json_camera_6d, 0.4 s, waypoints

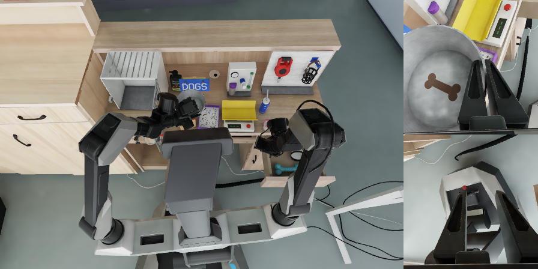R 248 61 970, -25 15 96, 91 39 17, 27. L -16 -83 897, 72 -22 66, 39 91 -12, 5. Camera 997, -2 -46 -89
{"right": {"position": [0.248, 0.061, 0.970], "rotation": [0.345, -0.910, 0.228, 0.906, 0.387, 0.173], "gripper": 0.027}, "left": {"position": [-0.016, -0.083, 0.897], "rotation": [0.573, -0.344, -0.744, 0.388, 0.913, -0.124], "gripper": 0.005}}

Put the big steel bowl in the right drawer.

{"right": {"position": [0.248, 0.061, 0.971], "rotation": [0.346, -0.910, 0.228, 0.906, 0.387, 0.172], "gripper": 0.026}, "left": {"position": [0.119, -0.003, 0.970], "rotation": [0.601, -0.365, -0.711, 0.349, 0.920, -0.176], "gripper": 0.000}}
